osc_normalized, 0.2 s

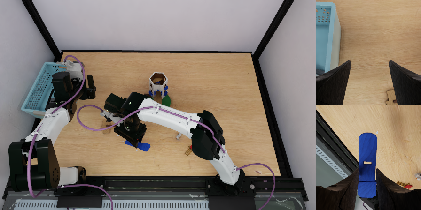R 156 80 123, -11 19 -98, 85 -50 -19, 28. L 396 306 164, 87 -12 -48, -12 -99 4, 66. Camera -152 0 963, 50 -1 -87, 0 -100 1

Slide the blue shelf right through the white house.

[0.019, -0.030, 0.028, -0.015, 0.014, -0.229, 1.00, 0.000, 0.000, 0.000, 0.000, 0.000, 0.000, -0.45]
